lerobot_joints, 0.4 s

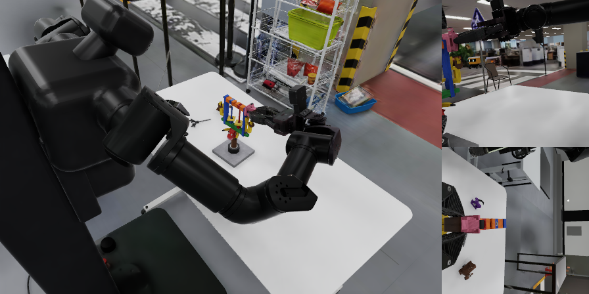R joints -44 -43 45 -82 -41 5 73, 470 -60 254, -11 96 -26, 99 11 -2, 18. L joints -22 79 -84 -140 -57 22 19, 295 52 203, 59 -79 -15, -3 16 -99, 94. Camera -163 -689 924, 45 57 -69, 79 -61 1
{"right_j1.pos": -44.4, "right_j2.pos": -42.5, "right_j3.pos": 44.7, "right_j4.pos": -81.8, "right_j5.pos": -41.1, "right_j6.pos": 4.9, "right_j7.pos": 72.7, "right_grip.pos": 19, "left_j1.pos": -22.4, "left_j2.pos": 79.2, "left_j3.pos": -84.3, "left_j4.pos": -139.6, "left_j5.pos": -57.4, "left_j6.pos": 21.9, "left_j7.pos": 18.9, "left_grip.pos": 100}

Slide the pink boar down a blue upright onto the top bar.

{"right_j1.pos": -44.0, "right_j2.pos": -41.9, "right_j3.pos": 45.1, "right_j4.pos": -80.6, "right_j5.pos": -40.6, "right_j6.pos": 3.8, "right_j7.pos": 72.8, "right_grip.pos": 0, "left_j1.pos": -22.4, "left_j2.pos": 79.2, "left_j3.pos": -84.3, "left_j4.pos": -139.6, "left_j5.pos": -57.4, "left_j6.pos": 21.9, "left_j7.pos": 18.9, "left_grip.pos": 100}
